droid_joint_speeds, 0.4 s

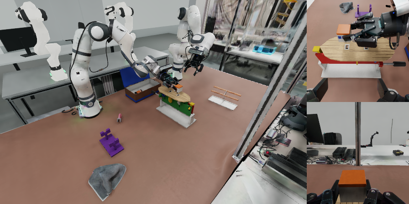R joints 75 19 -12 -118 -98 121 137, 458 -1 266, 96 4 -27, 5 -100 2, 47. L joints -61 -16 29 -140 -51 144 92, 418 174 310, 5 -69 -72, -100 -8 0, 85. Camera 1050 -716 775, -63 52 -58, 64 77 0

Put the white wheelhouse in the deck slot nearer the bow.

[0.00, 0.00, 0.01, 0.00, 0.01, -0.01, -0.01, 0.60, 0.00, 0.00, 0.00, 0.00, 0.00, 0.00, 0.00, 0.00]
